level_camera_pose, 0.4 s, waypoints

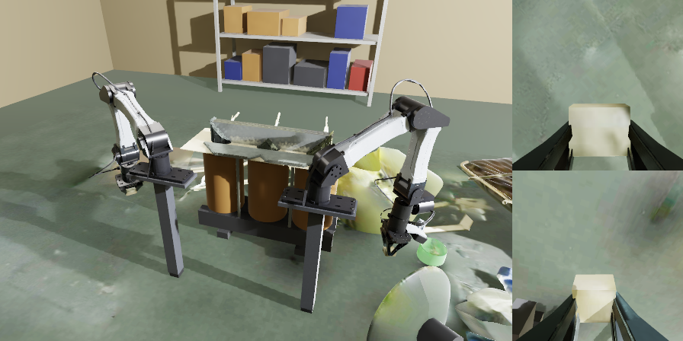R 450 806 898, -6 100 -2, 2 -2 -100, 29. L -550 818 1290, -21 91 36, 86 0 52, 45. Camera 986, 0 49 87, 100 0 0
R612701474494600498502498400029 L363704573479591536586500552045

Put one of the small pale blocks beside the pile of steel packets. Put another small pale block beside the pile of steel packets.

R613661483498600500484499401024 L376664570487589543595499530041
